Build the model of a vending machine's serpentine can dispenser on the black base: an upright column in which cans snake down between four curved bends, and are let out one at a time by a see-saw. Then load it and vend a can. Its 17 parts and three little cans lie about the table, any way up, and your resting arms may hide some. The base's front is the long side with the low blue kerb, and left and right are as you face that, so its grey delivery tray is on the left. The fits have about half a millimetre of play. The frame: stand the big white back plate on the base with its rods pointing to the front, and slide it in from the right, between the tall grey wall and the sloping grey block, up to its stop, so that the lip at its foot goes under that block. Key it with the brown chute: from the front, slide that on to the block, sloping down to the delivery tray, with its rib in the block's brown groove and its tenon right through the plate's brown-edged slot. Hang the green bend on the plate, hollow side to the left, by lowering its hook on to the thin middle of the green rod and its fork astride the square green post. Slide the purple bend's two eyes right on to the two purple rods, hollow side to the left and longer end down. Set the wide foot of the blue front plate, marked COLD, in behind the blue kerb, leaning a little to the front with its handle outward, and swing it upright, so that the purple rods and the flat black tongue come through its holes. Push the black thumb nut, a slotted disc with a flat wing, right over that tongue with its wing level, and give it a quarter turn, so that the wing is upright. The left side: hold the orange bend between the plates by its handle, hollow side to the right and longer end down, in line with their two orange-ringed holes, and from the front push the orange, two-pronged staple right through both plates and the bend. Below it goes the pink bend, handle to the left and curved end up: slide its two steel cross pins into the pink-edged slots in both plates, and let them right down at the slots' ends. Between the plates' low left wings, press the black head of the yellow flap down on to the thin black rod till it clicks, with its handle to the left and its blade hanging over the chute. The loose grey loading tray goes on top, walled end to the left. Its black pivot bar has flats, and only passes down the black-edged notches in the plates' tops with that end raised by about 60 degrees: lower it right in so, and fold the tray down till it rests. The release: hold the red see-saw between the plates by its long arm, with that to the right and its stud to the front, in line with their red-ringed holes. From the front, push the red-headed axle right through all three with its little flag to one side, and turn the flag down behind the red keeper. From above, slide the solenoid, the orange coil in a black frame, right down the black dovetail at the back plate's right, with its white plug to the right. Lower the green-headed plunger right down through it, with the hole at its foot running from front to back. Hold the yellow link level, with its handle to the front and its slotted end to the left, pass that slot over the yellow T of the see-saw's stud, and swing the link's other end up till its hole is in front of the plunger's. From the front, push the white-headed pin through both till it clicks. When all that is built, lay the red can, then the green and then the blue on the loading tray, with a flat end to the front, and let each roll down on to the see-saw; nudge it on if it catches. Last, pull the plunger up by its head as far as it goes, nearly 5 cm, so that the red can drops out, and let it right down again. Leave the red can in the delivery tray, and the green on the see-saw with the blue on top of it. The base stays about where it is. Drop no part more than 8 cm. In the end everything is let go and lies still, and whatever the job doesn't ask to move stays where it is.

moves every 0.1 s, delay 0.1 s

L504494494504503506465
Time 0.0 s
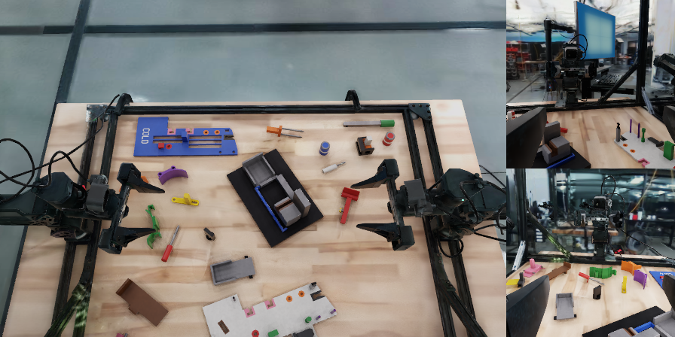C564 R549706328400498493493498600081 L452700322598486485485502401081

L508488489509505512465
L512484486511507514477
L515486485511507514495
L514490488509506510500
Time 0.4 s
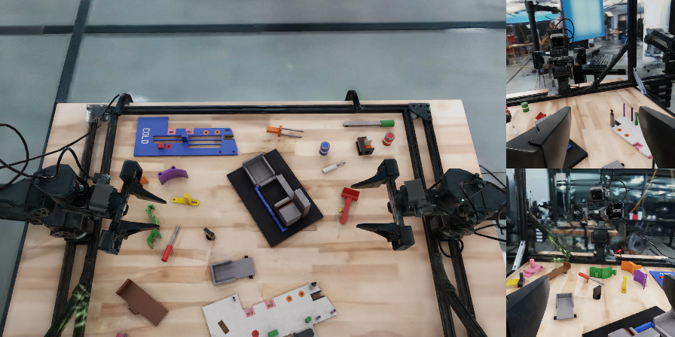C564 R549706328400498493493498600081 L455696318597503477477510403047

L512493491507505508500
L512496492506504507500
L511494491505504507500
L512497491505504506500
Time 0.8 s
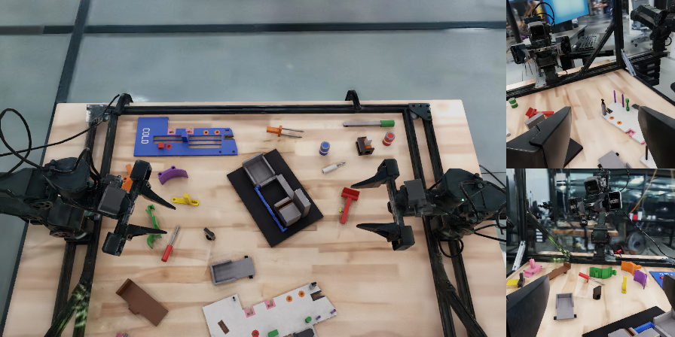C564 R549706328400498493493498600081 L460694313594517471468516407046

L512498492505504506500
L512498492505505506500
L512498492504505506500
L510499494503503505500
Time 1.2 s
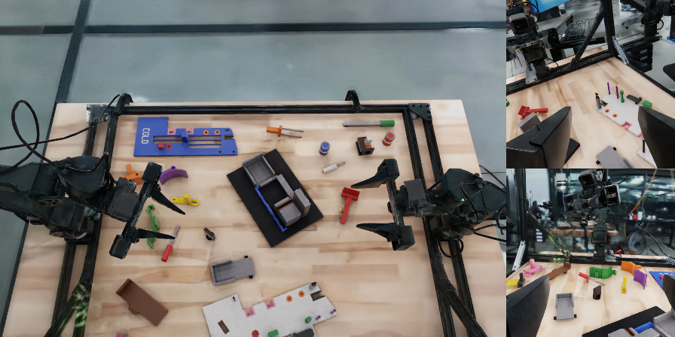C564 R549706328400498493493498600081 L465694310590527467461519410046

L510500493503503504500
L511500493504504504500
L513501492505505505500
L513501491504504506500
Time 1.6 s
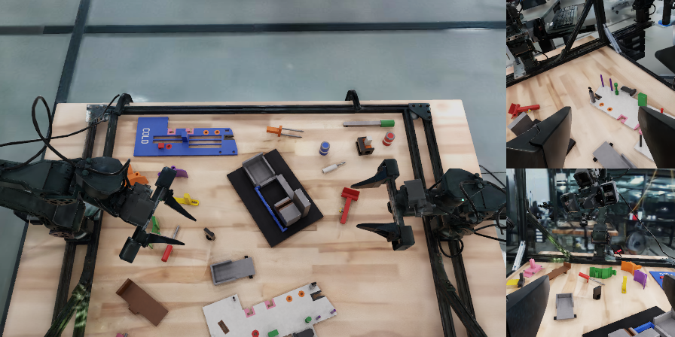C564 R549706328400498493493498600081 L469695308586536464455520413046

L513502492504504506500
L512503492504504505500
L512503492503504504500
L512504492503504504500
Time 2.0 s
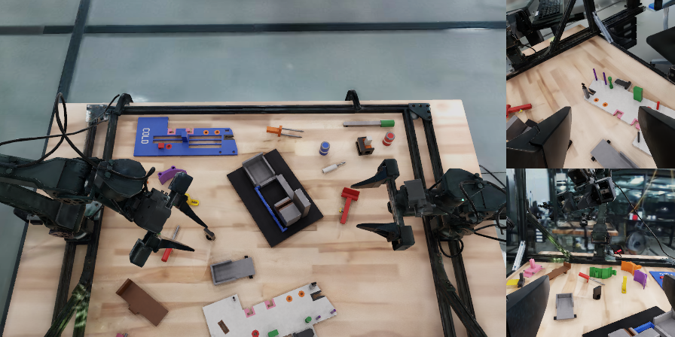C564 R549706328400498493493498600081 L474696304581545462449521417046

L512504492504504505500
L512504492504504505500
L510503493503504504500
L509504493502504503500
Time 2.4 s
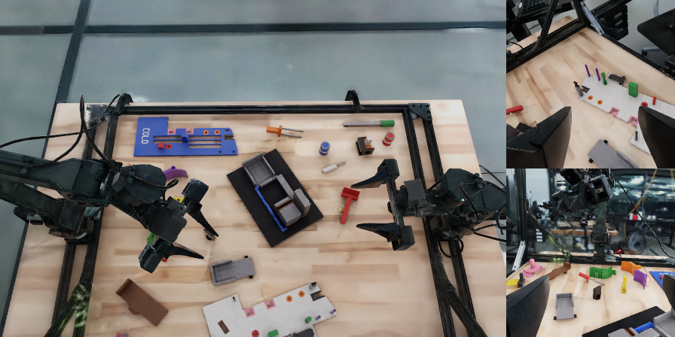C564 R549706328400498493493498600081 L479698301575551459443521421046

L510505493502504504500
L511506492503504504500
L511507492503504504500
L511507492503504504500
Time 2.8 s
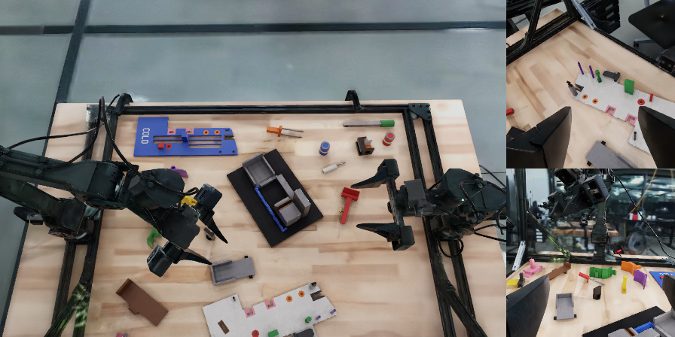C564 R549706328400498493493498600081 L483700298570557457437521425046

L511507492503504504500
L507504494502502502500
L507505494502502502500
L508507494502503503500
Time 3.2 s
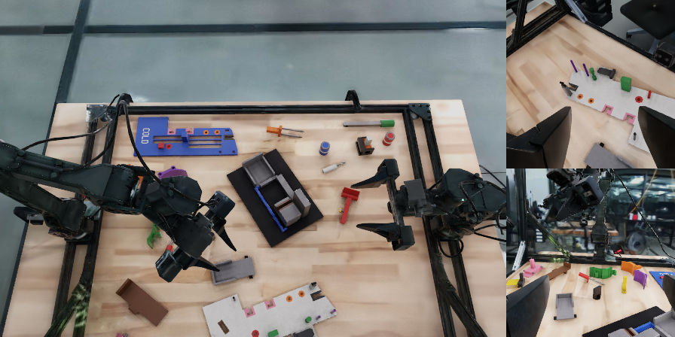C564 R549706328400498493493498600081 L486703296566561456433520429046

L510508493502504504500
L510508492502504504500
L510508492502504504500
L509508492502504504500
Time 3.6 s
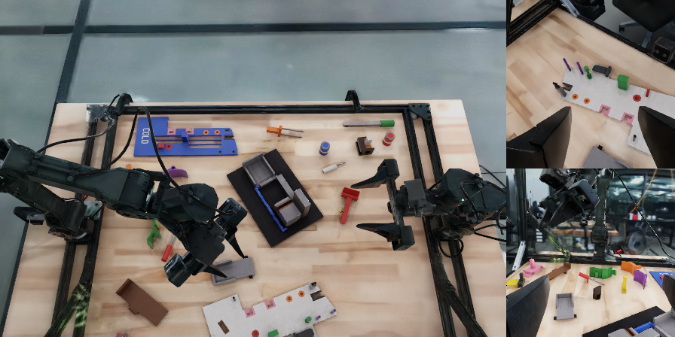C564 R549706328400498493493498600081 L490706293560566454429518432046

L508508493502503503500
L508509493502503503500
L508510493502504503500
L508511492502504503500
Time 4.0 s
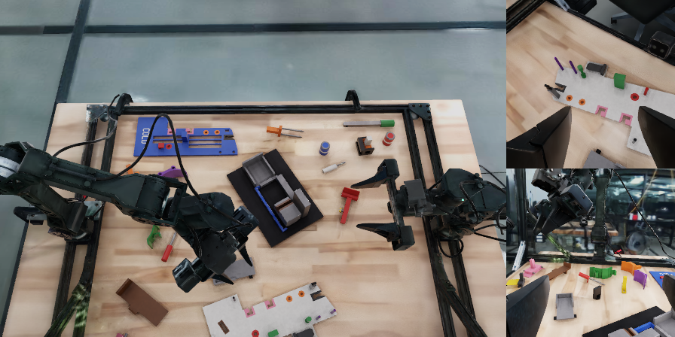C564 R549706328400498493493498600081 L493710290555570453425517436046

L508510492502504503500
L508510493502503504500
L508511493502503504500
L508510493502504503500
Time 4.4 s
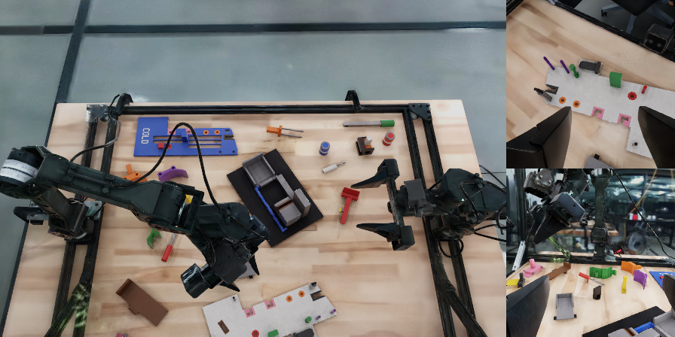C564 R549706328400498493493498600081 L496714287549573453421514441046

L505508494502503502500
L505508494501503502500
L506510494501503503500
L506512493502503503500
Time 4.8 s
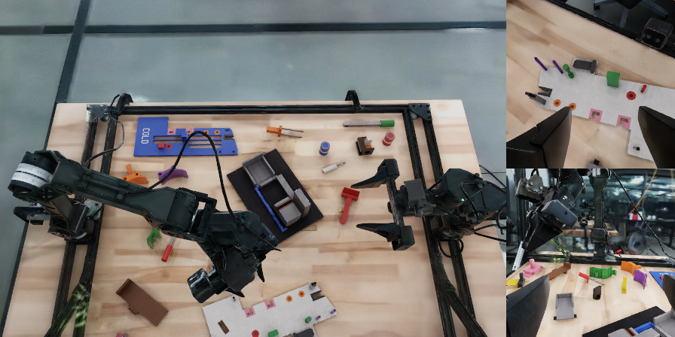C564 R549706328400498493493498600081 L498718285544576452418513445046

L506512493502503503500
L506511493501504503500
L506513493501504503500
L506512493502503503500
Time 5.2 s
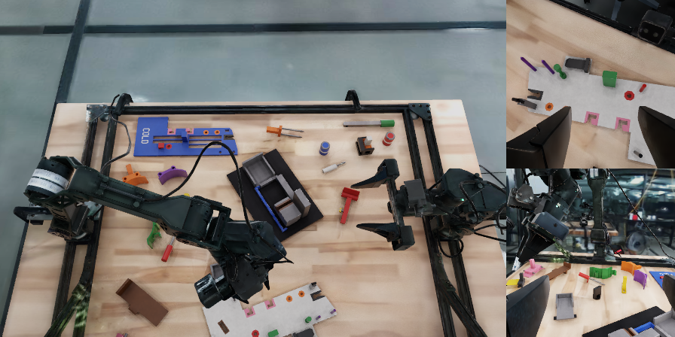C564 R549706328400498493493498600081 L500723282538579451414510449046

L505509495502502503500
L504509495501503502500
L504512495501503502500
L504514494501503503500
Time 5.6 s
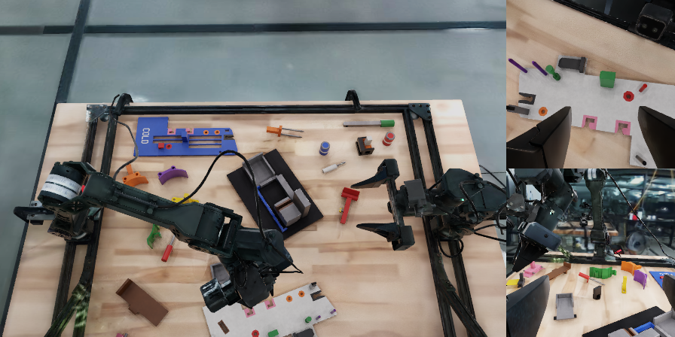C564 R549706328400498493493498600081 L502727280533581451412508453046

L504512494501503503500
L504513494501503503500
L504513494502503503500
L504514493502504503500
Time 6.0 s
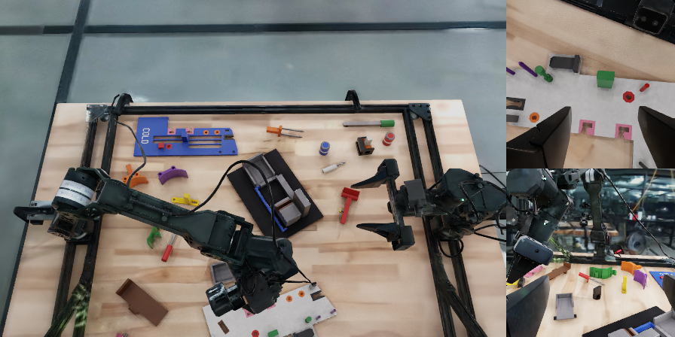C564 R549706328400498493493498600081 L503733278528583451410505457046

L503510495501503502500
L503510496500502502500
L502511496500502503500
L502512495501503503500
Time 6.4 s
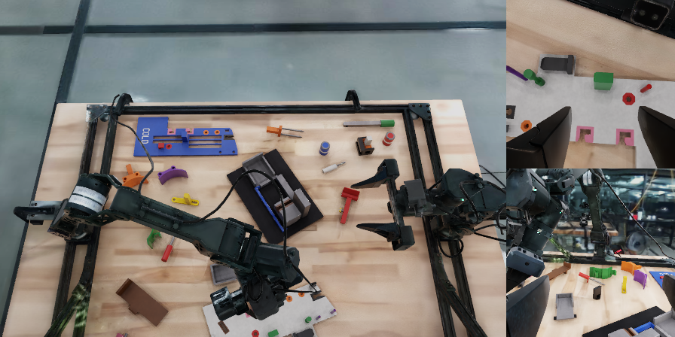C564 R549706328400498493493498600081 L504737275523584451408502460046

L502511496501502502500
L502509496501502501500
L501508497501502502500
L501508496
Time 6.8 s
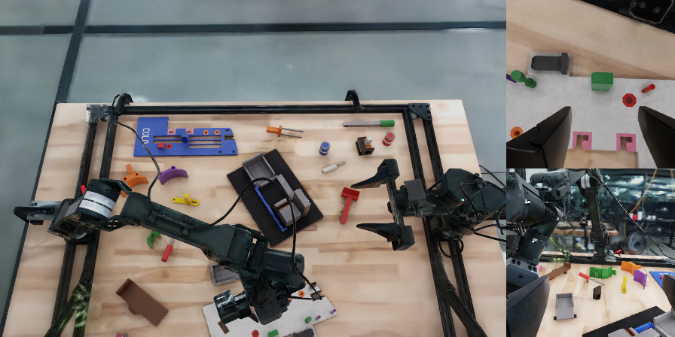C564 R549706328400498493493498600081 L504741274519585451407500463046

L501507497501502501500
L501506497
L501504498500501501500
L501505498
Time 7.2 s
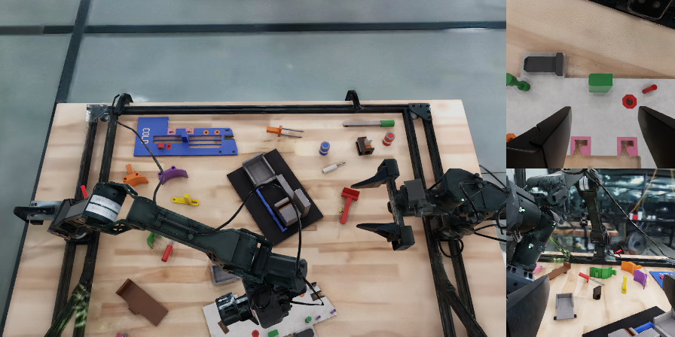C564 R549706328400498493493498600081 L505744273517586451406499466046

L501505499
L501504498
L501504498
L501504497
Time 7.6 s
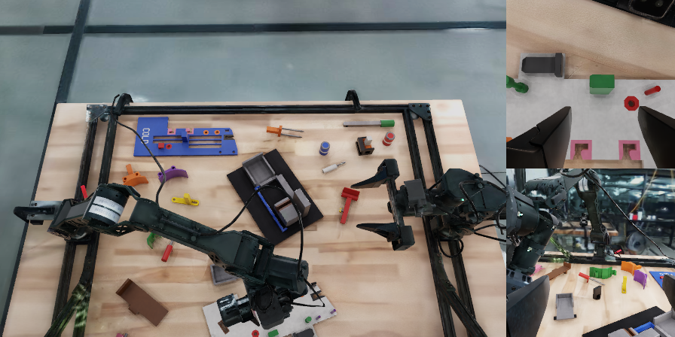C564 R549706328400498493493498600081 L505745272516586451406498466046

L501506498
L501505498501501501500
L501505498
L501504497
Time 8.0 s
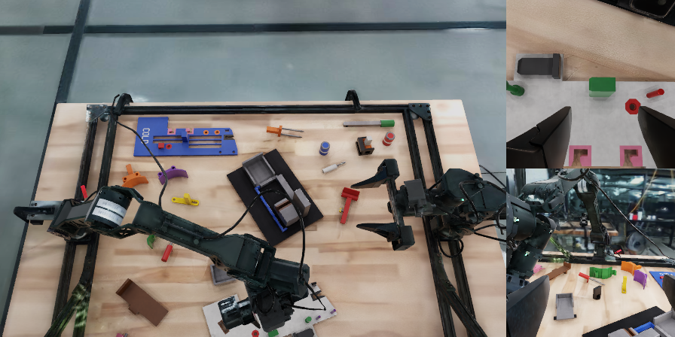C564 R549706328400498493493498600081 L505747271515586451406497466046

L501505497
L500504498
L500503499
hold
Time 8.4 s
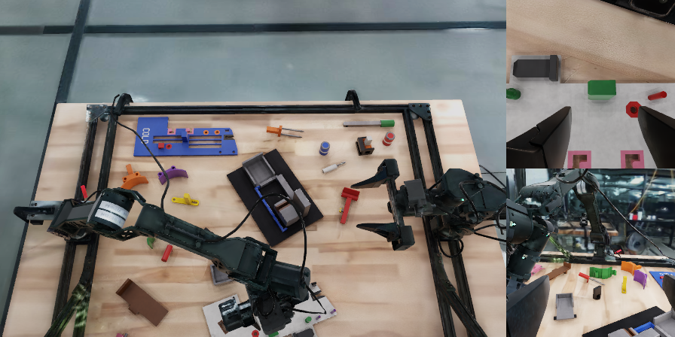C564 R549706328400498493493498600081 L505749270515586451406497467046

hold
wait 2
L501504498
L502507496
L503509494
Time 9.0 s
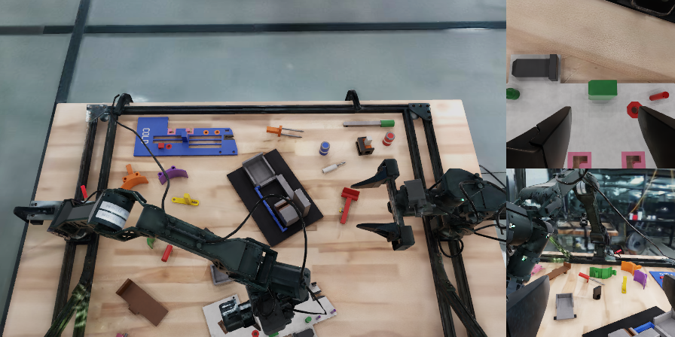C564 R549706328400498493493498600081 L506750270515586452406497467046

L502509494
L502508495
L502506496
L502506496
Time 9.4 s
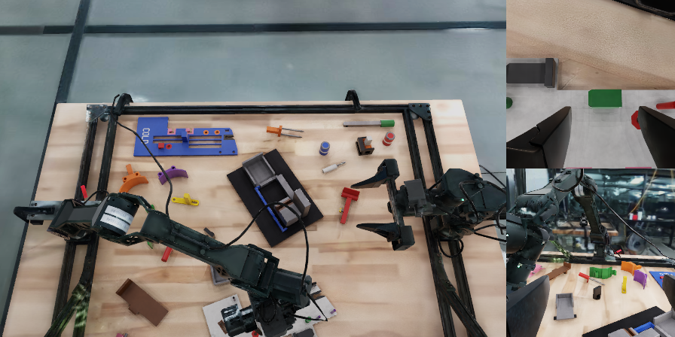C564 R549706328400498493493498600081 L506753268515586452406497467046

L501505496
L501505497
L501505497
L501505497
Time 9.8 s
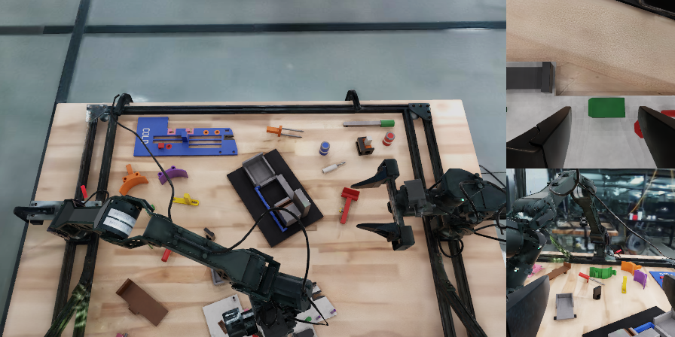C564 R549706328400498493493498600081 L507755266515586452406497467046

L501504497
L501504498
L501504498
L501504498
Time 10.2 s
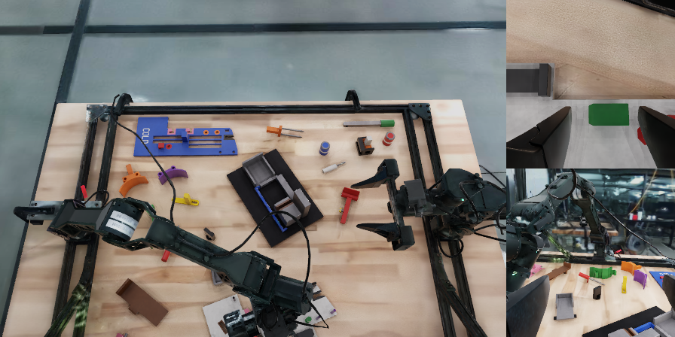C564 R549706328400498493493498600081 L507757265515586452406497467046

L500504497
L501504497
L501505497
L501504497
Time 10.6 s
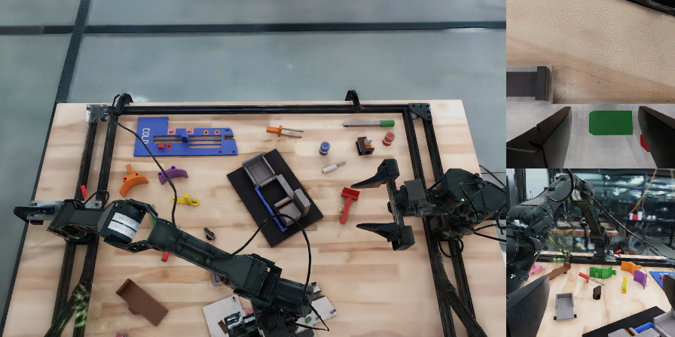C564 R549706328400498493493498600081 L508758264515586452406497467046

L501503498
L500501499500500499460
L500501500500500499460
L500501500500500500467
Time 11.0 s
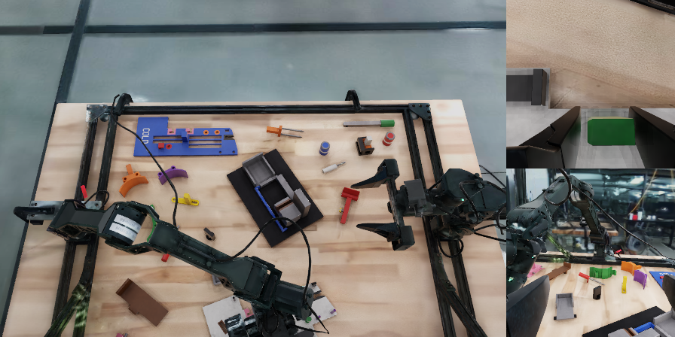C564 R549706328400498493493498600081 L508760264515586452406498467028

L500499500500500500479
L500499500500500500479
L500500500500500500479
hold
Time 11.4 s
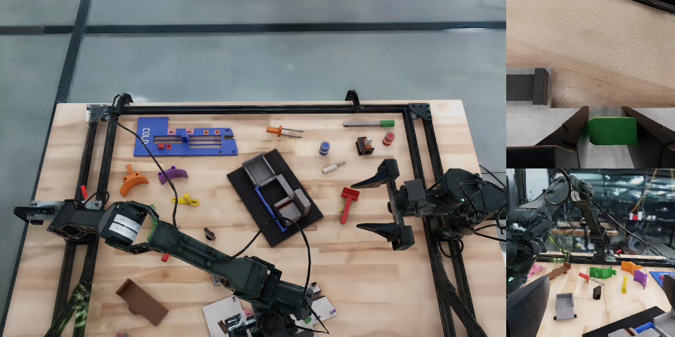C564 R549706328400498493493498600081 L508760264515586452406498467022

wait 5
R493494501498500493460 L500492500
R487488502496499486460 L499484500
R487488502496499487460 L500482503502500499490
R489494501497500489475 L501483505503500498490
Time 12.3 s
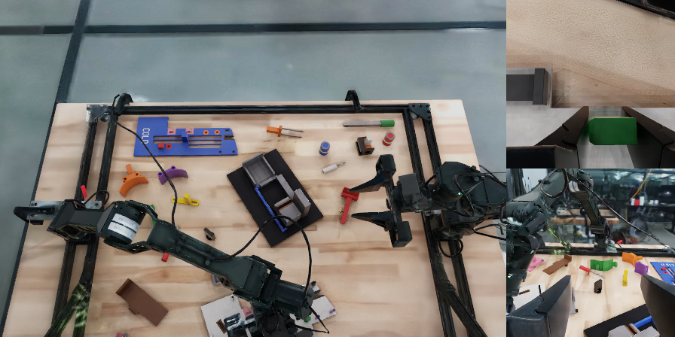C564 R546703329401509492492501600043 L508757264514587452406497467022

R490497501497500491487 L501485506504501497490
R491495501497500491500 L500485506504501497490
R494498501498500494500 L500490503
R494497501498500495500 L500493506503500498490
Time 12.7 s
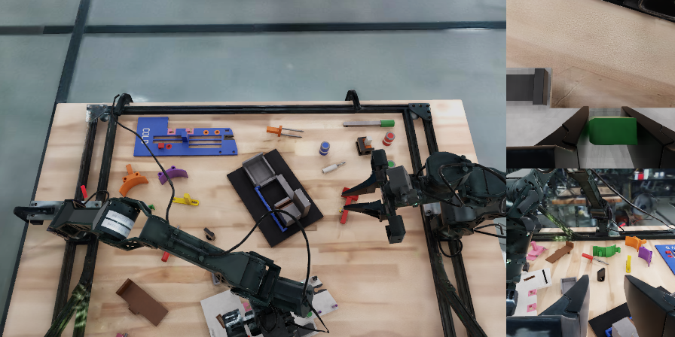C564 R543701329403521492493506600024 L508751267517589457406502467022

R492498501497500493500 L500495512506501497490
R490496502497500492500 L500494515508501496490
R489497502497501492500 L500494515509501496490
R493498501498501495500 L500496510506501497490
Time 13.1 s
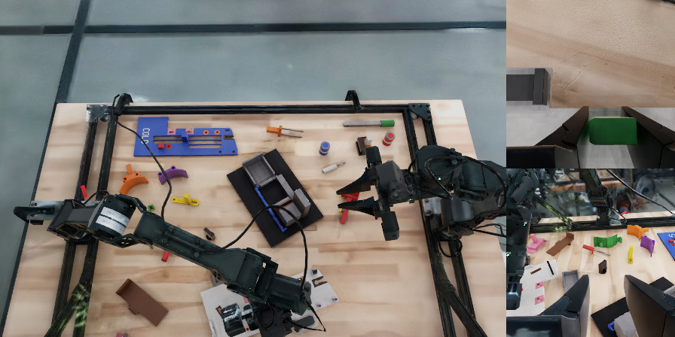C564 R540700330405530491494510599024 L507749271519591464405508469022

R493499501497500495500 L499496510506501497490
R491499503497500493500 L498495512507501497490
R490498502497500492500 L499494514508501497490
R490500502497501492500 L499494514508501497490
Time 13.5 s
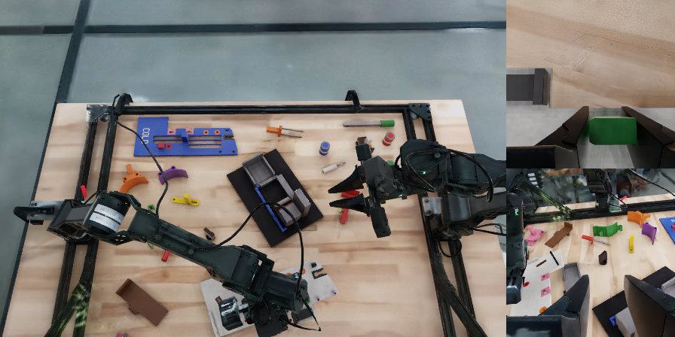C564 R536701330408539490496514599024 L507748276522594473405514471022

R492500502498501494500 L499495511506501497490
R492500502497500494500 L499495511506501497490
R491500503497500493500 L498495513507501498490
R490500503497501493500 L499494515508501498490
